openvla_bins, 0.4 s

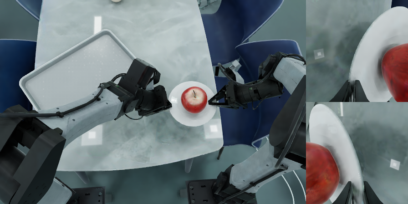R 197 -1 701, -75 24 62, 66 23 72, 12. L 47 10 698, 66 16 73, 74 -33 -59, 6. Camera 719, 3 -39 -92

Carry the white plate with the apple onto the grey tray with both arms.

93 115 129 126 127 125 0 93 115 127 127 129 127 0
